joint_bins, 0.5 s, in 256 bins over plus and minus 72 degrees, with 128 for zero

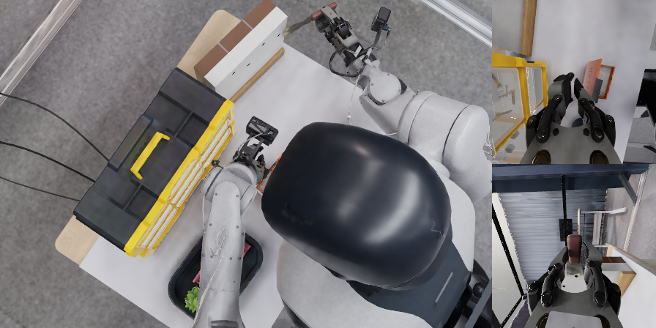R joints -112 -84 114 -88 19 -29 2, 323 -500 173, 90 -44 0, 1 1 -100, 24. L joints 58 -79 -26 -93 64 -26 -60, 272 -111 137, 2 -52 -85, -100 -3 0, 0. Camera 163 116 1601, 8 -13 -99, -85 -53 0

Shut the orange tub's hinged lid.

96 123 135 90 181 181 139 0 138 136 136 117 137 130 133 0
